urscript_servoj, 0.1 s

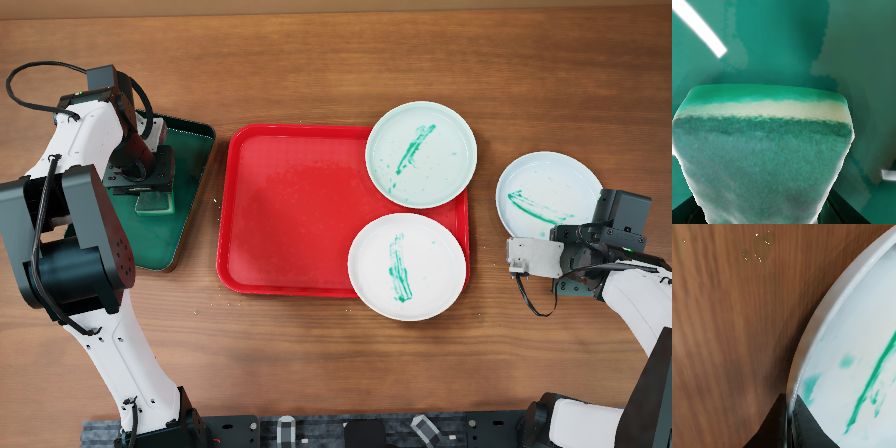R joints -16 85 33 -17 -5 -103, 272 -316 26, 36 -2 -93, 93 -5 36, 4. L joints 11 126 91 -55 0 10, 399 336 24, -2 -1 -100, 4 -100 0, 45. Camera 32 30 898, 32 0 -95, -1 -100 -1
servoj([-0.2779, 1.4852, 0.5708, -0.2916, -0.0827, -1.7920]) # right
rq_move(245) # right
servoj([0.1965, 2.2078, 1.5879, -0.9609, 0.0012, 0.1748]) # left
rq_move(132) # left

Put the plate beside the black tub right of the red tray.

servoj([-0.2813, 1.4931, 0.5713, -0.2933, -0.0922, -1.7947]) # right
rq_move(255) # right
servoj([0.1985, 2.2208, 1.5910, -0.9655, -0.0037, 0.1873]) # left
rq_move(255) # left
